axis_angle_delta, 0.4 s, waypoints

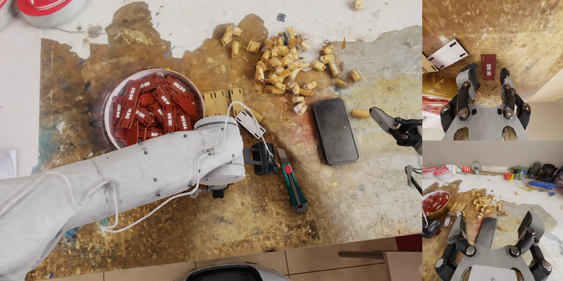R 462 -341 225, 93 27 -24, 27 -96 -3, 120. L 387 -2 16, 0 -1 -100, -100 1 0, 46. Camera 239 27 820, 29 -3 -96, -12 -99 0

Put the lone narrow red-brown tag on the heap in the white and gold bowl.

left position: 0.0 0.0 -0.8; rotation: 0.82 0.56 0.12 0.1; gripper: 4.7
